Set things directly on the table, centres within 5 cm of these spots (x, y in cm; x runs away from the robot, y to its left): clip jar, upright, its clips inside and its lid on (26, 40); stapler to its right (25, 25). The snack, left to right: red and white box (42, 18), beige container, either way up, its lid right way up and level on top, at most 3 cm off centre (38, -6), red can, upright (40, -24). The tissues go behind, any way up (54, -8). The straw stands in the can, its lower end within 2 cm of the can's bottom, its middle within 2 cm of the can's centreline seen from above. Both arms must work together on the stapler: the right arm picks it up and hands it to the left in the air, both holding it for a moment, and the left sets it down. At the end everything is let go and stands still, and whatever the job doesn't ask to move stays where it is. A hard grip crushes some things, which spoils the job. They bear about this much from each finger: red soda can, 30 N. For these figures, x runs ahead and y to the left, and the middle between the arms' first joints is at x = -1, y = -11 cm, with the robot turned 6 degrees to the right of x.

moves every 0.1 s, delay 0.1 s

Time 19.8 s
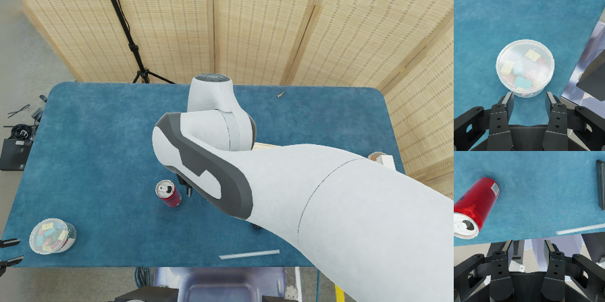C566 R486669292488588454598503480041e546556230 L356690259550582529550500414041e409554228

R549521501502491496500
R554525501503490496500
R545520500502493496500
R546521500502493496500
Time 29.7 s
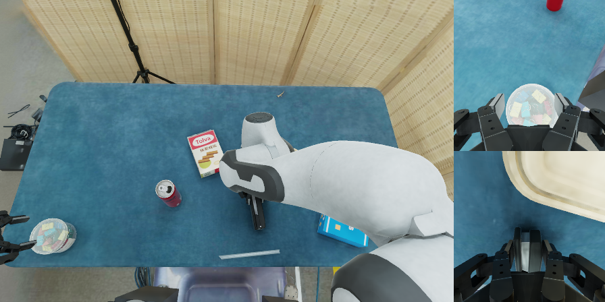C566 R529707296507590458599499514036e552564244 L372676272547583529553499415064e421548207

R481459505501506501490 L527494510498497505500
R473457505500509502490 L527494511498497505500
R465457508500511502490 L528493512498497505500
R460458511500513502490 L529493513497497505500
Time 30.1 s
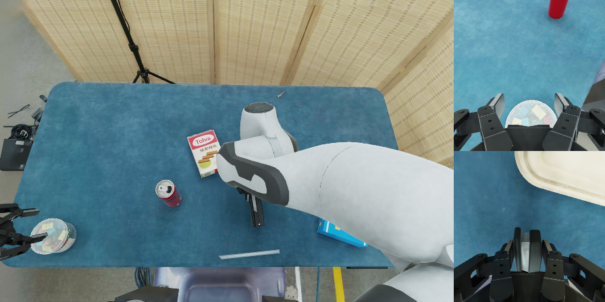C566 R526696297506591458600497509036e552560238 L379674276545584529554500416064e425548201

R457460512500513502490 L529493513497497505500
R466471510499510503490 L522495509498497504500
R465473510499510503490 L521495508498497504500
R463473511499512503490 L521495508498497504500
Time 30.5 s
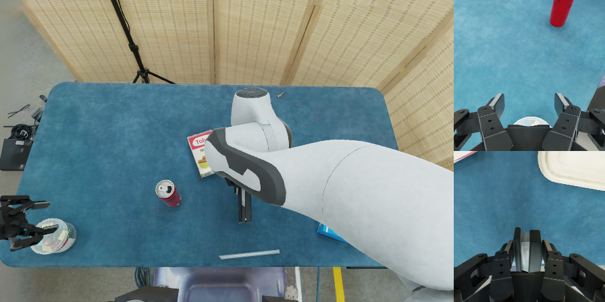C566 R517686300502591459600497499036e551558234 L385672280544585528555499417064e428548197

R458469513499513502490 L524495511498497505500
R464475511499510502490 L520496508498497505500
R462472512499510503490 L522496509499497505500
R460471512499512503490 L522495509499497505500
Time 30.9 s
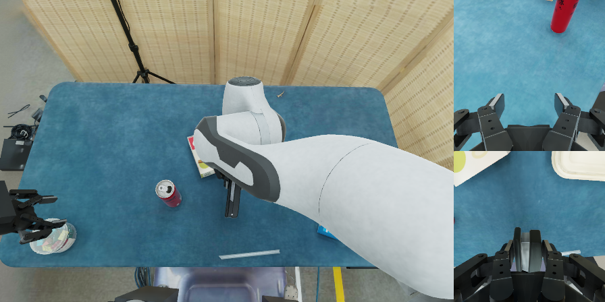C566 R509679302498591459599497488036e550558234 L391670284542586527556499417064e430548194

R456467513499514503490 L525495511499497505500
R465473511499510503490 L520496509499497504500
R462473511499510503490 L521495510499497504500
R460472511499512503490 L522495511499496504500
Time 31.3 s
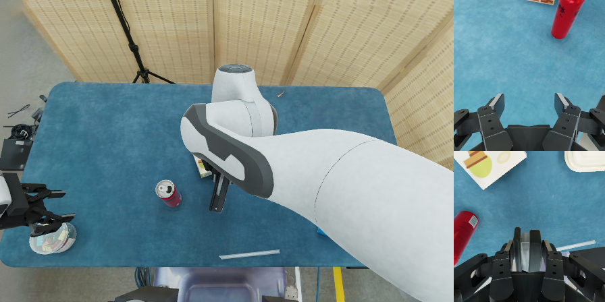C566 R500672305493591460597497478036e548558233 L396669287540588527557499418064e431548192

R455469513499514503490 L524494513499496504500
R463475511499510503490 L520495510499496504500
R459477512498511503490 L521495510500496504500
R456479513498513503490 L522495511500496504500
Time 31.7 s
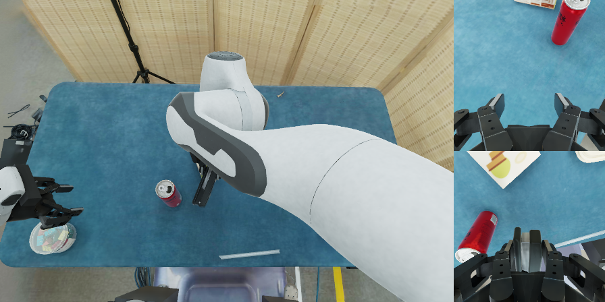C566 R491665307489592462594497467036e547558233 L401668290539589525558498418064e432548191

R449480516498515503490 L525494513500496504500
R457485514498511504490 L521495510500496503500
R454489515498512504490 L521495511501496503500
R451493517498514504490 L522494512501495503500
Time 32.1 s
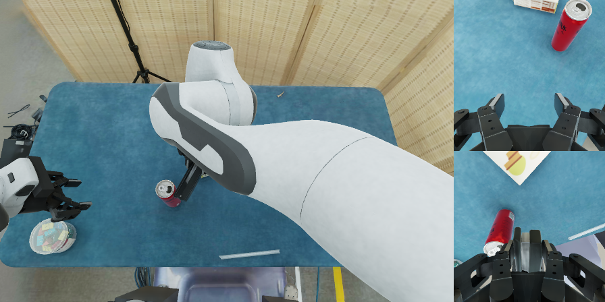C566 R481660309485592464590498456036e545558234 L407666294537590524558498419064e433548190

R445494520498516504490 L525494514501495503500
R454496518499513504490 L521495510501495503500
R451502520499513504490 L521495511501495503500
R448507521499515504490 L522496511501495503500
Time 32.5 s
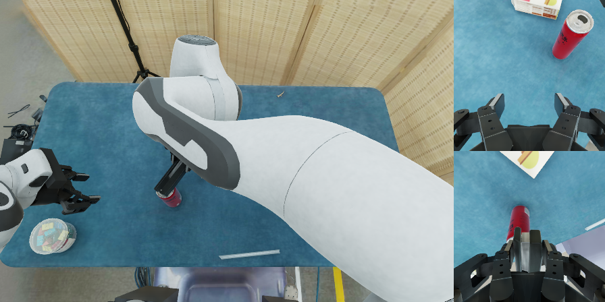C566 R471659311481592465584497445036e543561236 L412665297535591524559498420064e434548190

R443510523499517505490 L524495513500495503500
R453509520500513505490 L520496510501496503500e506501495
R454516519500512505490 L521496511501496503500
R456522519500512504490 L520497513501495503500
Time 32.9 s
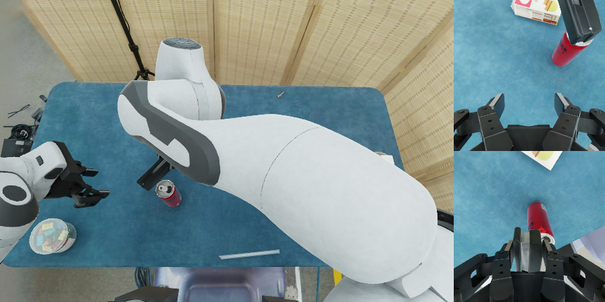C566 R461661315476592468576497435036e539564240 L418664301533591523560498420064e435548191

R453527520500513504490 L521497515500495503500
R457536518499511504490 L521503516500495503500
R462542517499509505490 L520510516500495503500
R468544516499508505490 L518516516500495503500
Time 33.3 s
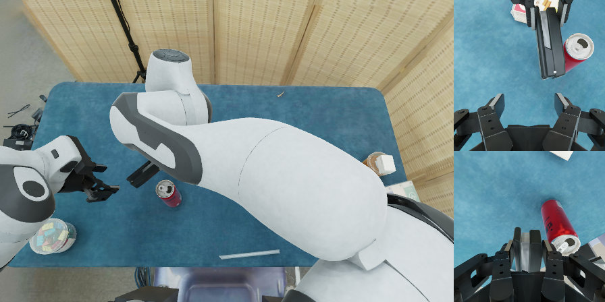C566 R452670317474592471569497428036e536569244 L424663304532592523562499421064e437548192

R475534515500506505490 L513515512500496502500
R480519514500505504490 L510521511500497502500
R483506512500504504490 L508523511500497502500
R484497512501503504490 L507524511501497502500
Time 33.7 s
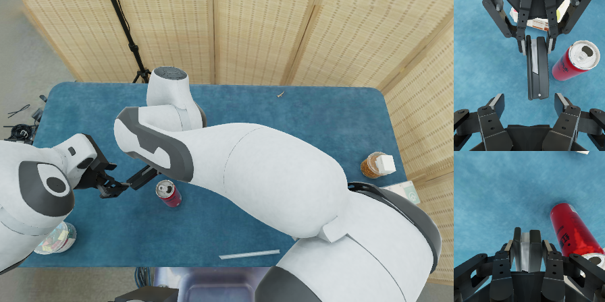C566 R449681318472591471566496425036e533574249 L428668306531592523563498422064e436547197

R485495511501503504490 L506521510
R486496510501502504490 L505519509
R487497508501502504490 L503515508
R489499507500502503490 L502512508
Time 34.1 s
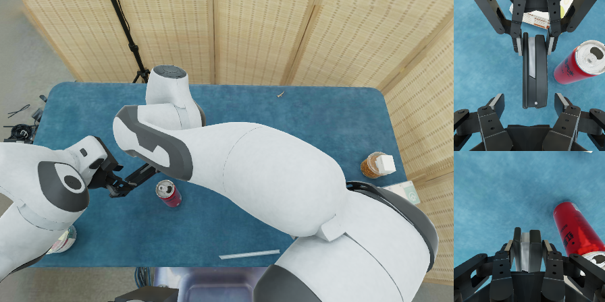C566 R447680319471591472565498424036e532574249 L431674308530593523565498424064e435547203

R492501506 L502510508
R496503504 L502510508
R499503503 L502510508
L501509507
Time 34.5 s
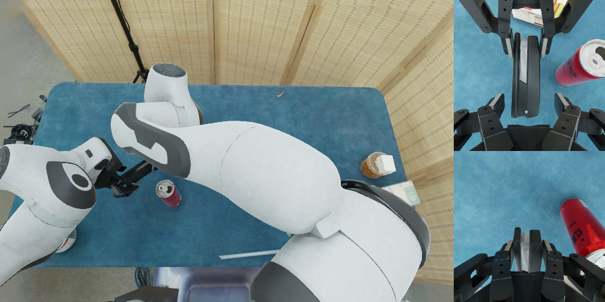C566 R445680321468591472564499423036e532576250 L432677309530593523565498424064e434547207

L500506506
R501498499 L499504506
R500497498 L498501506
R501498498 L498500505502500502500
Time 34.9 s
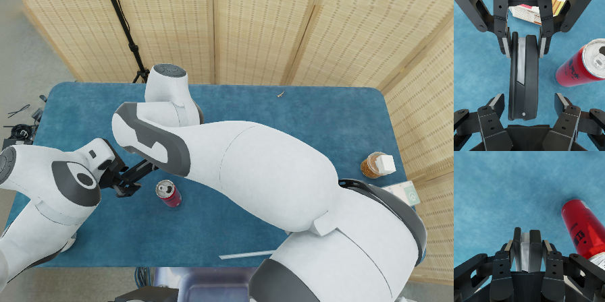C566 R445680321468591472564499423036e532576250 L432679309530593523565497424064e434547210

R501498498 L498500505502500502500
R502498498 L498500504
R502498499 L499500503
R502498499 L499501502
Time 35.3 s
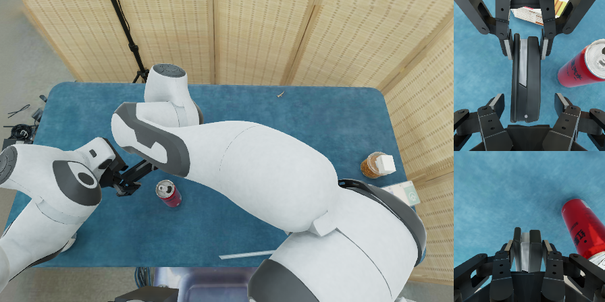C566 R445680321468591472564499423036e531576250 L432679310529593523564499424064e434547210

R502498499
R502498499
R502499498
R502499498
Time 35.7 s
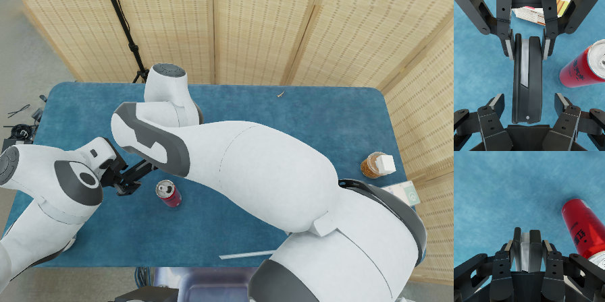C566 R445680321468591472564499423036e531576250 L432679310529593524565500424064e434547210

R502500498
R502500498
R502501498
R502501498
R502501498
R501500498
hold
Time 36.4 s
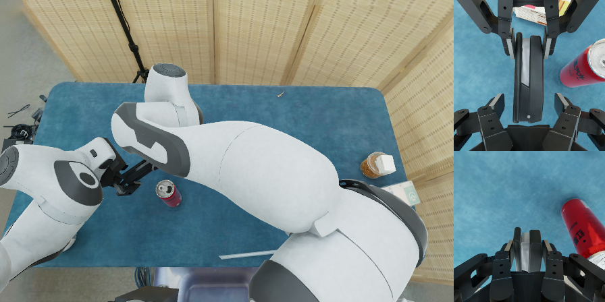C566 R445680321468591472564499423036e532576250 L432679310529593524565500424064e434547210

hold
hold
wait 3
L501499499500500500460
L501499499500500500460
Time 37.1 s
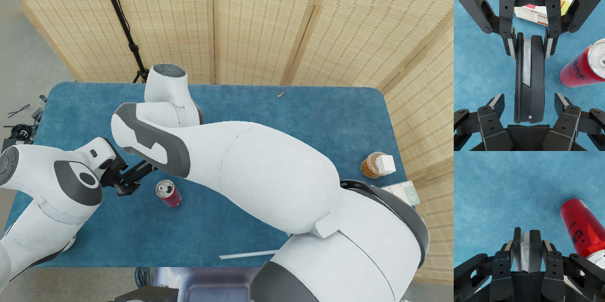C566 R445680321468591472564499423036e532576250 L432679310529593524565500424062e434547210

L501499499500500500460
L501499499500500500460
L501499499500500500460
L500499500500500500464
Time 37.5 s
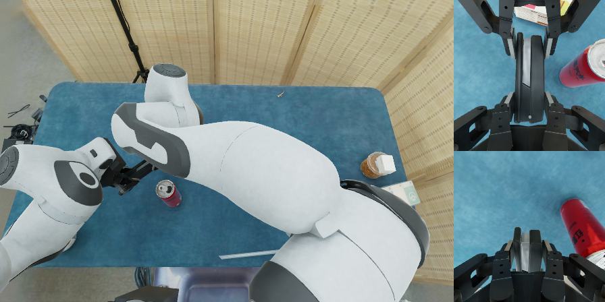C566 R445680321468591472564499423036e532576250 L432679310529593524564500424036e434547210

L500499499500500500464
L500499500500500500464
L500499500
L500499500
L500499500
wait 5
R500500500500500500540
R500500500500500500540
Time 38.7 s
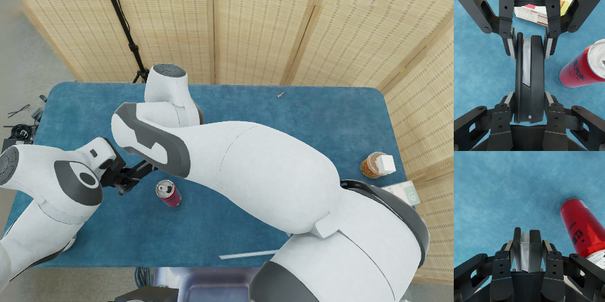C566 R445680321468591472564499423036e532576250 L432679310529593524564500424036e434547210

R502493502500500500540
R504487504501500500539 L500499499500500500463
R508475508501500500530 L500499499500499500463
R511465511501500500522 L499499499500499500463
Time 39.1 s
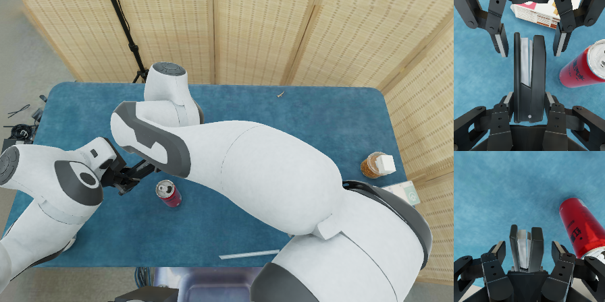C566 R445678321468591472564499424065e532575249 L432679310529593524564500423038e434547210

R513461513500500500514 L493487490500504500490
R512462513500500500506 L487474481500509500490
R509475511 L479471470500514500490
R504489507 L473472462501517499490
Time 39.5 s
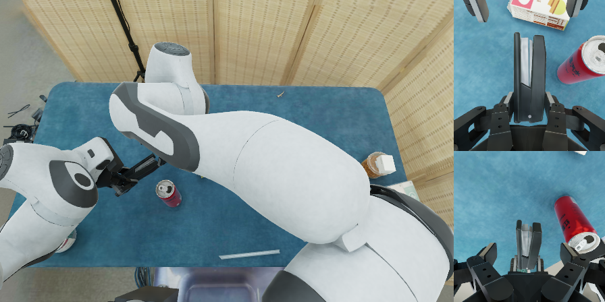C566 R449666323468590472565499424083e535572247 L430676309529593522560500420038e434547207

R501500505 L474479461501517499490
R499505503 L475494459501518499490
R499506503 L476506459501519500490
R499506504 L477514461500520500490
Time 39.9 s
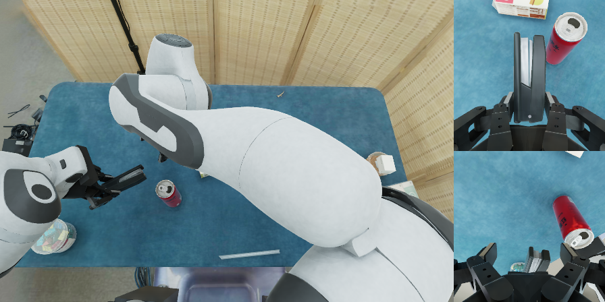C566 R450663324468590472565499424083e535571247 L422670298533593518547500412038e434548195

R499506504 L478523463500519500490
R499505504 L478529466500518500490
R499503504 L478533468500518500490
R498501505 L482529476499514500490
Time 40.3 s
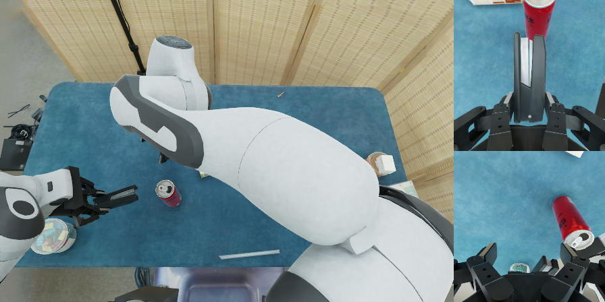C566 R450665323468590471565498424083e535571247 L416676288535593513532501405038e433548193

R499500505 L480532477499514500490
R499499504 L478534477499515501490
R500500502 L475539474499516501490
L477534478499513501490
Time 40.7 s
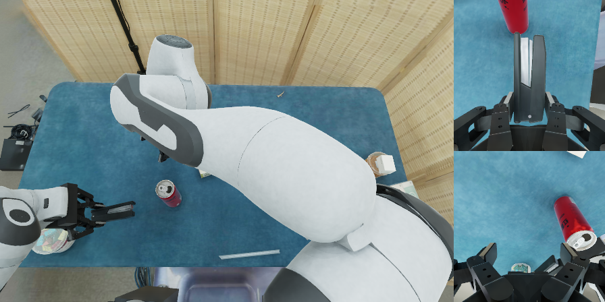C566 R449665324468590471565499424083e535572248 L413683281538592509519501402038e431547198

L477536477499513502490
L476538476499514502490
L475540475499515502490
L478536478498512502490
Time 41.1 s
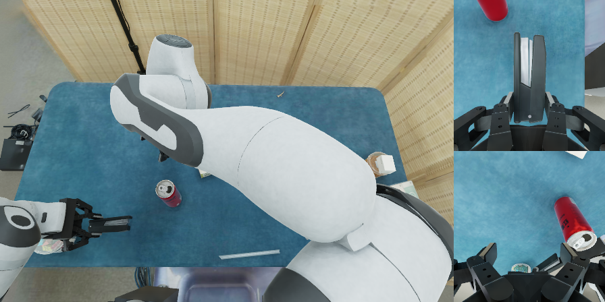C566 R449665324468590472565499424083e535572248 L408692274539592504507502400038e427547205

L481535483498510501490
L484532489499507501490
L485529494500506501490
L486527496499505501490
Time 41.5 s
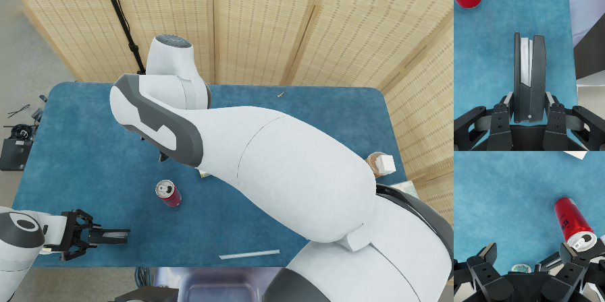C566 R449665325468591472565499424083e535572248 L405700268539592500498501400038e425548214

L487524497499504501490
L488521499499504501490
L489519500499503501490
L489518500499503501490
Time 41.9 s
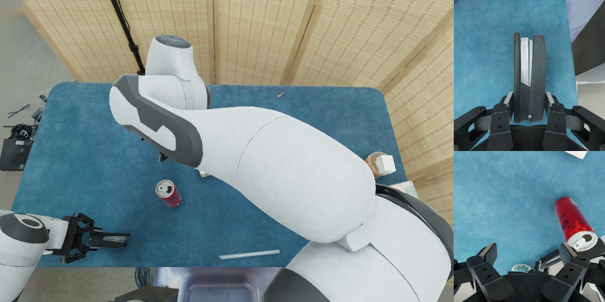C566 R449665325468591472565499424083e535572248 L403704266539592499495501400038e423549221

L490518500500503502490
L490518499500503502490
L491515500499503502490
L492512501
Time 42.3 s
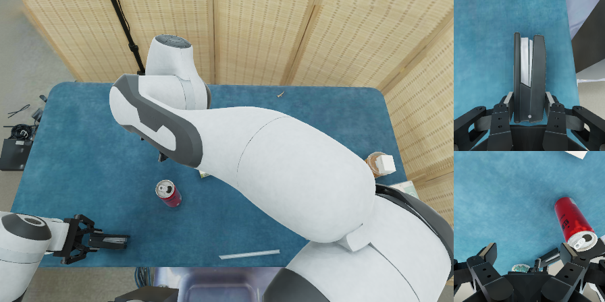C566 R449665325468591472565499424083e535572248 L402707266539592499493501400038e422550226

L493510502
L493508503
L494508503
L495507502
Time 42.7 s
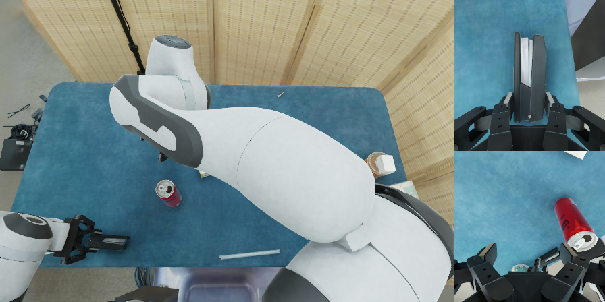C566 R449665325468591472565499424083e535572248 L402708266538592498492501400038e422550227

L496506501
L496506500
L496506500
R514498495 L496506500499500501527
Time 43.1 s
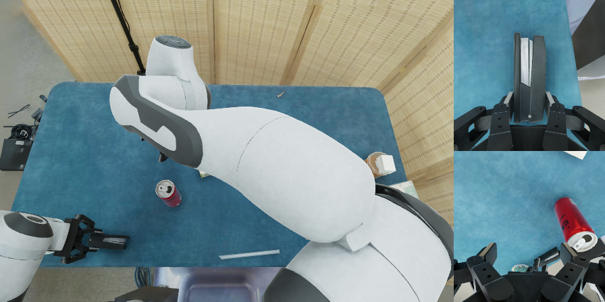C566 R449665325468591472565499424083e535572247 L401708266538592498492501400038e422551228

R528498490 L496505500499500501527
R530497489 L496505500499500501527
R538494485 L497504499499500501520
R543492482 L498503499499500500511
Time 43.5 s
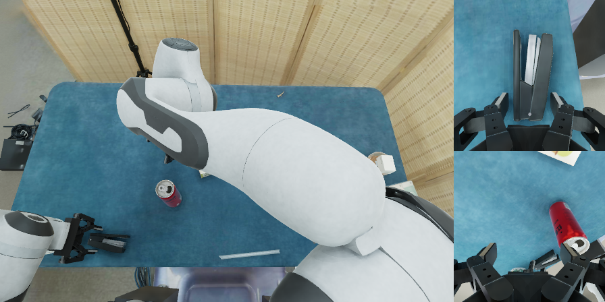C566 R455666324470591472563498423083e537569246 L401709266538593498491501400059e422551230

R547491479501498503500
R549491477501499503500 L497492499
R550491476500499504500 L496483499
R550491475500499504500 L494476500
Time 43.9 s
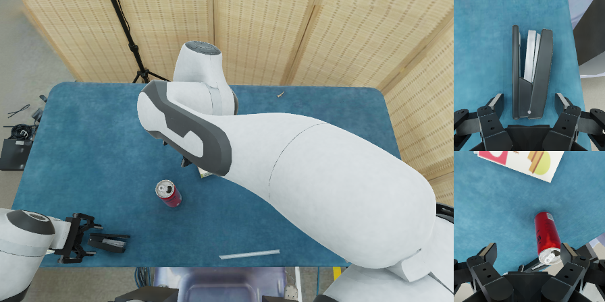C566 R468665320471592473563497423083e542564240 L400710266537593496491500400065e422552231

R535492479500498504500 L498477500
R534493479501498504500 L504471503501498498500
R535493479501498504500 L508467504500498496500
R540494478500499504500 L510462504500498496500
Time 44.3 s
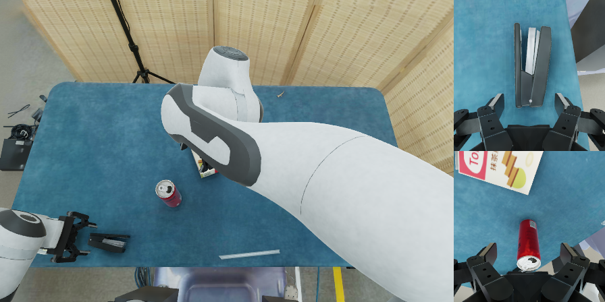C566 R480664316471592473564497423083e546558234 L397706267536593497490500400065e422550226

R531494482500499504500 L509468502500498496500
R533493482500499504500 L513468504500498496500
R535492481500498504500 L518468505499498495500
R540492478500498504500 L522466507498499494500
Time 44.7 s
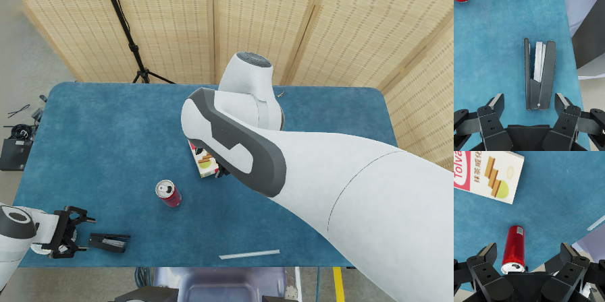C566 R491664312471592473563497423083e550555228 L400699270540592498491502400065e423548219

R530492481500498504500 L518472505498499495500
R532492480500499504500 L520473507498499495500
R534491478500498505500 L523474507498499495500
R539491476499498505500 L528473509497500495500
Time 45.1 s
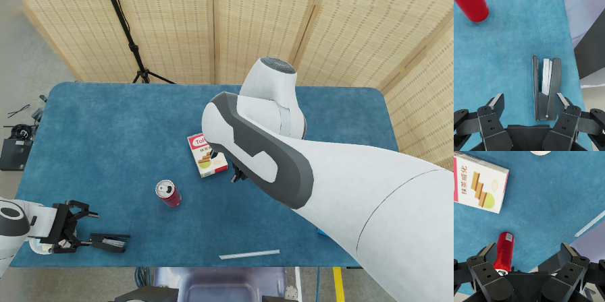C566 R502664309471592474563497422083e552552222 L404693273545589498491502400065e424548214

R530492480499498505500 L523478507498499496500
R532491479499498505500 L525477509498499495500
R533491478499498504500 L526476510498498494500
R537491476499498504500 L530474512498498493500
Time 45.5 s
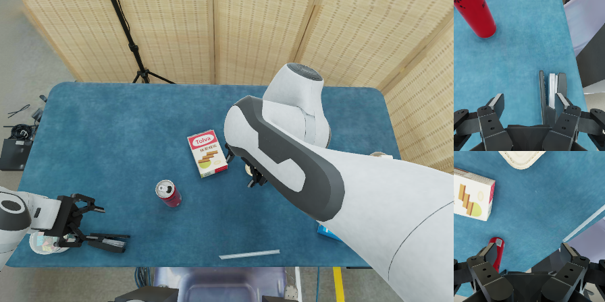C566 R513663305471592474563498422083e555550217 L410689276548588497490502401065e426547211

R528491480499498504500 L524478509498498495500
R531491479499498504500 L525477510498498495500
R534491479499497504500 L527476510498498494500
R540491477499497504500 L530474512498498493500
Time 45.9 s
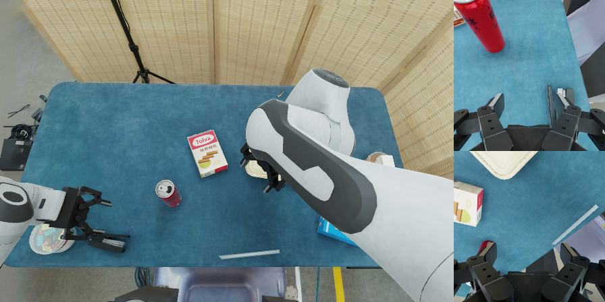C566 R523662301470592474562498422083e556549212 L417684280553585496490502401065e426547210

R531492480499497503500 L524478508498498495500
R534492480499497502500 L524478509498498495500
R536493479500496502500 L526478510497498494500
R541493477500496502500 L530476512497498493500
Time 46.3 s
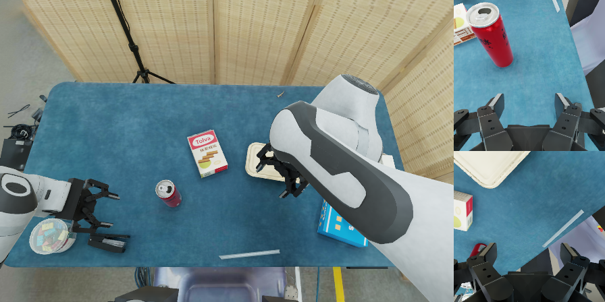C566 R533662297469591474562499422083e558548207 L423680284557582496490502401065e427547209

R532493480499497502500 L524480508497499494500
R534492480499497502500 L525481509497499494500
R536492479499497502500 L526482509497498494500
R541492478500496502500 L530481512497498493500
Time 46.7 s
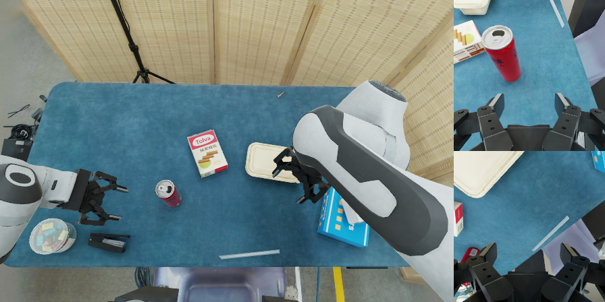C566 R544661294469591474562499421083e560547203 L430676289562579496490503401065e427547210

R532493481500496502500 L523485508497499495500
R533493480500497503500 L524486509496499495500
R535493479499497503500 L525488510496499494500
R537493478499496502500 L527488511496499493500
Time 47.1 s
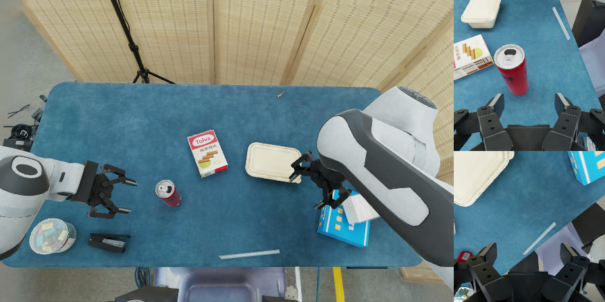C566 R555660290469591474562499422083e561547200 L437673293566575497490504401065e428547211

R531493481499497502500 L522491509495499494500
R527493483500497502500 L520492507495500495500
R522493485500496503500 L517493506495500496500
R520494485500496503500 L516493506496499496500
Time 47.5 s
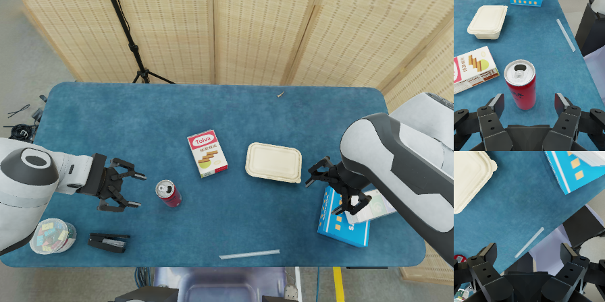C566 R565660286469591474562499421083e562547198 L444671296570571496491504401065e428547214

R517494486499496503500 L515493505496499496500
R515494487499497502500 L513493503496499496500
R512494488499497502500 L510493501496500497500
R510494489500497502500 L509493501496500497500
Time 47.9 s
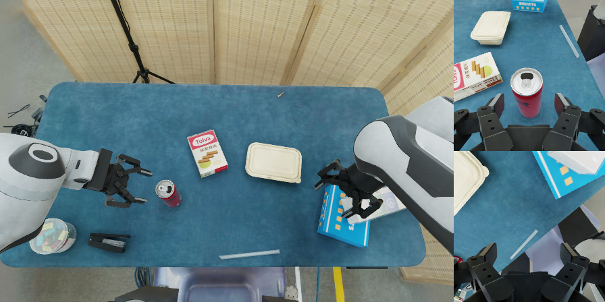C566 R570660284469591474562499422083e562547197 L448671299572569496491503400065e429547216

R509494489500497502500 L508493501497500498500
R509494489500496503500 L509493501497500498500
R509494489499496503500 L509494500497500498500
R507495490499497503500 L507494499497500498500
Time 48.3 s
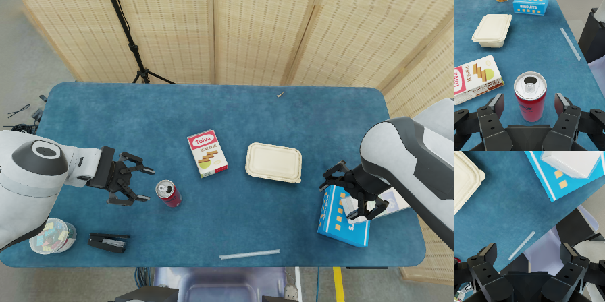C566 R573659283469591474562499422083e563547196 L450670300573568495491503400065e429548218

R504495492499497502500 L505494497497500498500
R502495493500497502500 L503494497497500498500
R501495493500497502500 L503494496497499498500
R500495493500497502500 L502494496497499499500
